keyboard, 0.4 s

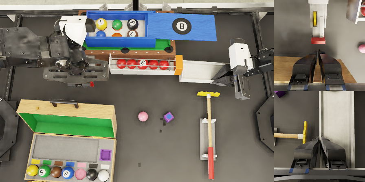R 231 722 283, -65 76 3, 2 -2 100, 3. L -145 636 242, 1 100 7, 100 -1 -1, 0. Camera 782, -1 95 33, 100 1 0

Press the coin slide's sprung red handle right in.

R> x3 L> d1 f16 w15
